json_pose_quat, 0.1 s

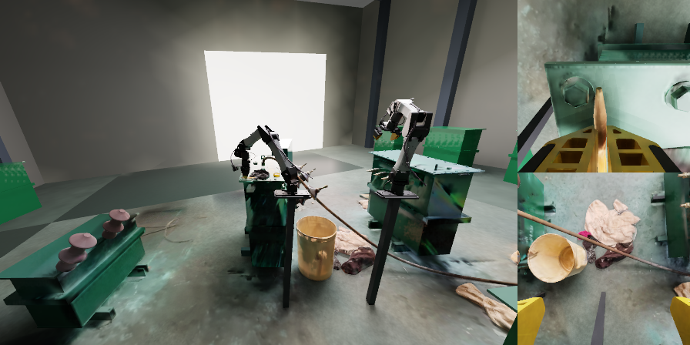R 278 -355 305, 46 1 -89, -1 -100 -2, 94. L 295 611 16, -2 1 -100, 100 -1 -2, 4. Camera -1019 492 457, 96 1 -30, 2 -100 0
{"right": {"position": [0.278, -0.355, 0.305], "rotation": [0.007, -0.971, 0.009, -0.237], "gripper": 0.094}, "left": {"position": [0.295, 0.611, 0.016], "rotation": [0.008, -0.709, -0.705, 0.003], "gripper": 0.004}}

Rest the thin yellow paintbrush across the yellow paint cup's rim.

{"right": {"position": [0.278, -0.355, 0.306], "rotation": [0.007, -0.971, 0.009, -0.238]}, "left": {"position": [0.295, 0.611, 0.019], "rotation": [0.011, -0.709, -0.705, 0.003], "gripper": 0.000}}
